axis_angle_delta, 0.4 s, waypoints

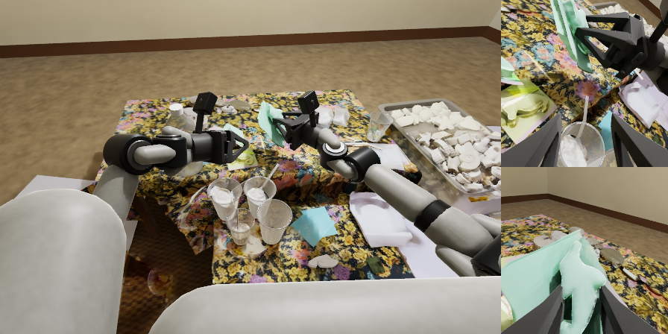R 627 -46 232, 74 67 -7, 67 -73 11, 29. L 503 68 249, 55 -73 -41, -59 -69 42, 42. Base. Camera 64 57 631, 69 -3 -72, -3 -100 1

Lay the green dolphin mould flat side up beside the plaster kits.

right position: -0.8 -0.7 0.6; rotation: 0.45 -0.88 -0.16 11.1; gripper: 2.3
left position: 3.7 -1.8 0.8; gripper: 4.2
